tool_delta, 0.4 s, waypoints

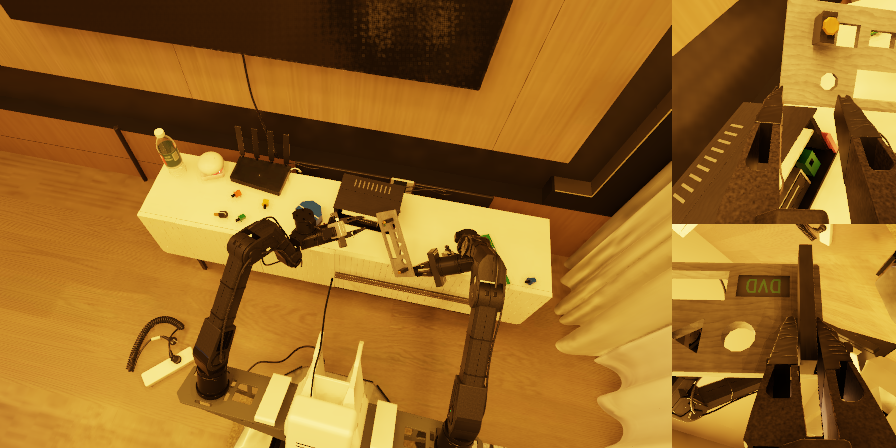R 246 1216 547, -83 55 8, 30 56 -77, 8. L 84 1123 661, 95 -2 30, 28 47 -84, 25. Camera 1320, 1 86 51, 100 -1 0

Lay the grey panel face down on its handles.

R492498507500495506492 L503504517499502502499
